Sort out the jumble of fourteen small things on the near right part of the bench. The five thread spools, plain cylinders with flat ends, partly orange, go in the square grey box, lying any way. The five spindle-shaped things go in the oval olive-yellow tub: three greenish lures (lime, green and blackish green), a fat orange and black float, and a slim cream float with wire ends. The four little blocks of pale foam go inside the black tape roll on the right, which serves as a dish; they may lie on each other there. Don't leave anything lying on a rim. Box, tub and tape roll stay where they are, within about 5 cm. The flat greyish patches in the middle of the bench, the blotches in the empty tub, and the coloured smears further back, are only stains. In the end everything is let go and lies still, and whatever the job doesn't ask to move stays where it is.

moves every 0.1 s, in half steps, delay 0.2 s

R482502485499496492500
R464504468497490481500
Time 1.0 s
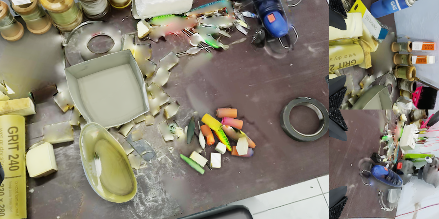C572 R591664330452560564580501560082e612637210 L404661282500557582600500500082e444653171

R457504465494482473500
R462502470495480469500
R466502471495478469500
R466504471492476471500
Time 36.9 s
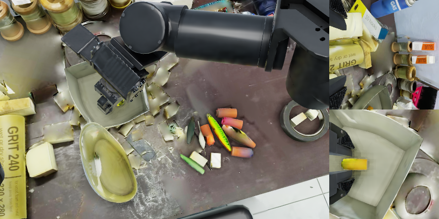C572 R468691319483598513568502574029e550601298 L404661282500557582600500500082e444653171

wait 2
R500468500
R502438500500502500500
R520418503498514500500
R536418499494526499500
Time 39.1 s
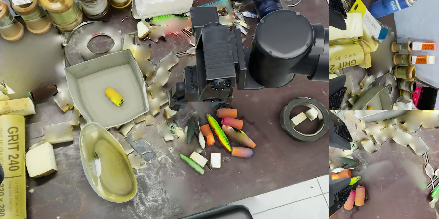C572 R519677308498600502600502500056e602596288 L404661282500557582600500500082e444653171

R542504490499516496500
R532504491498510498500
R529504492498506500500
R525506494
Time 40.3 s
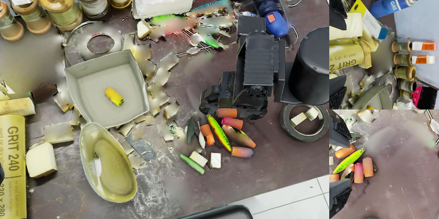C572 R534680304499600500599501486060e613593281 L404661282500557582600500500082e444653171

hold
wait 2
R505516519500492500500
R511532536500482500500
R513546532500484498500
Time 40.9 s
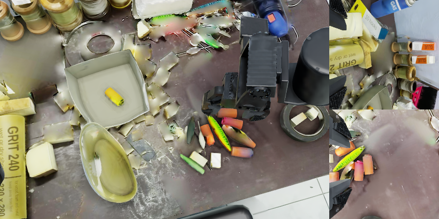C572 R535681305499600500599501489060e613593281 L404661282500557582600500500082e444653171

R509554520500488498500
R506550503
R504540499
R502528498
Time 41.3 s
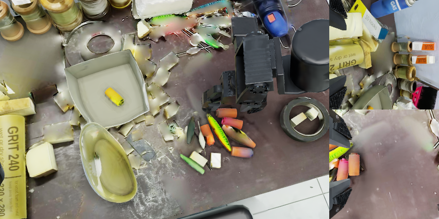C572 R536690310500600500600500498060e611594283 L404661282500557582600500500082e444653171

R502522500
R502512502500502500479
R502506500500502500479
R502502500500500500482
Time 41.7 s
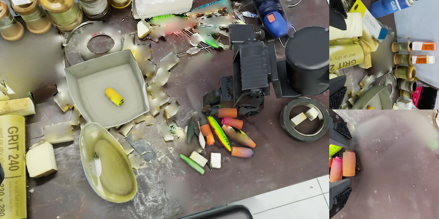C572 R536694310500600500600500498057e609596283 L404661282500557582600500500082e444653171

R502502500500500500491
R502502500500500500491
R502502500500500500491
R502484500
R502468500
R500436502
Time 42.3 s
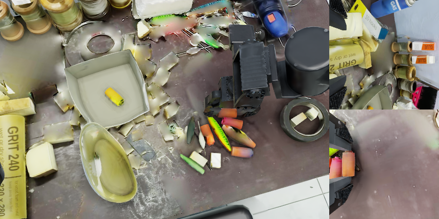C572 R537693310500600500600500498049e610595283 L404661282500557582600500500082e444653171

R497412504
R497438508
R497478508
hold
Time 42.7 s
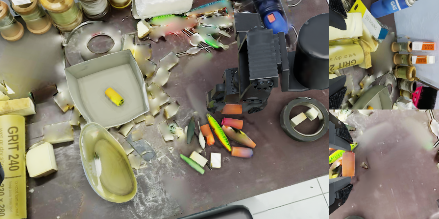C572 R536681310499600500600501498049e612592282 L404661282500557582600500500082e444653171

hold
R477490507
R454482513
R434478523504500503490
R434480525505502505490
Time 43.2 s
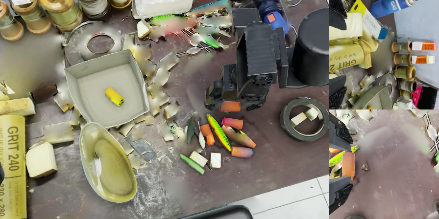C572 R530679311499600500600501499049e608592285 L404661282500557582600500500082e444653171

R432484522505502507490
R432484522505502507490
R430486524505500507490
R428488524507500507490
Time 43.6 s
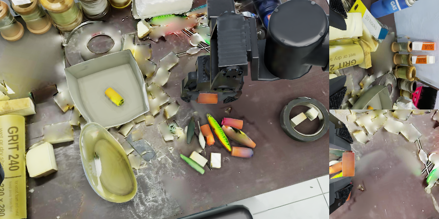C572 R518677314496600503600504498049e600592290 L404661282500557582600500500082e444653171

R430490524507502507490
R430490522505502507490
R430492524505500507490
R430492524505500509490
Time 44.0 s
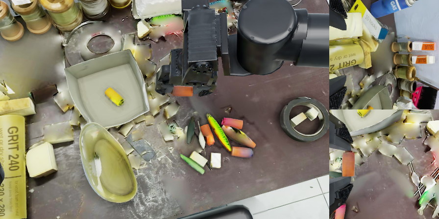C572 R504675318492599507600508498049e591593294 L404661282500557582600500500082e444653171

R432492524507502509490
R432492524507502507490
R430494520505500507490
R430494522505500507490
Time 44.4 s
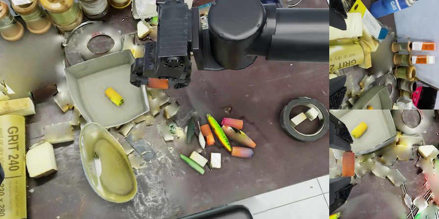C572 R488674323486598511599514499049e580595298 L404661282500557582600500500082e444653171

R432494524505502507490e447520506
R430494524505502507490e447520502
R430498520503502507490
R430498522505502507490
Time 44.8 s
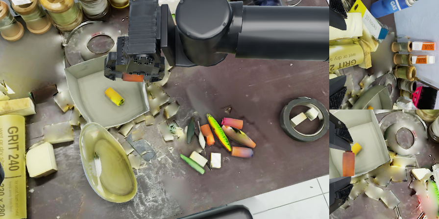C572 R476673326482597514598518500049e570597299 L404661282500557582600500500082e444653171

R436512521505502507490
R441526519505502507490
R461546515503500505490
R478554509
